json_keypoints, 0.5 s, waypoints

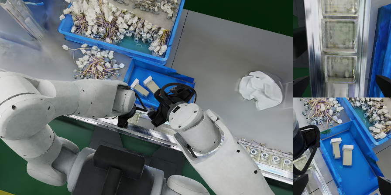R 278 -65 416, 39 37 -84, 85 -50 17, 79. L 236 52 199, 1 -9 -100, 100 0 1, 79. Camera 100 -56 1114, 24 7 -97, 28 -96 1
{"right": {"points": [231.7, -108.9, 517.7, 236.2, -40.0, 407.8, 320.2, -89.3, 424.8]}, "left": {"points": [234.7, 62.1, 318.1, 285.8, 52.0, 199.1, 186.5, 51.7, 197.9]}}

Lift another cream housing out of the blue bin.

{"right": {"points": [231.5, -108.6, 517.7, 236.0, -39.4, 408.0, 320.5, -88.8, 425.2]}, "left": {"points": [243.7, 161.5, 383.3, 296.2, 116.4, 273.3, 196.8, 114.4, 271.7]}}
